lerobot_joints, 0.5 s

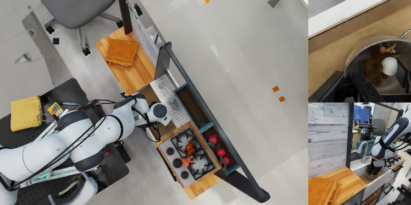R joints -7 76 2 -81 3 154 13, 619 -57 -63, -6 6 -100, 39 92 4, 48. Camera 563 -121 1308, 7 9 -99, 87 -49 1
{"j1.pos": -7.5, "j2.pos": 76.4, "j3.pos": 1.6, "j4.pos": -80.9, "j5.pos": 2.9, "j6.pos": 154.4, "j7.pos": 12.9, "grip.pos": 55}

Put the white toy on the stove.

{"j1.pos": -7.5, "j2.pos": 75.5, "j3.pos": 1.6, "j4.pos": -81.8, "j5.pos": 2.8, "j6.pos": 154.4, "j7.pos": 12.8, "grip.pos": 9}
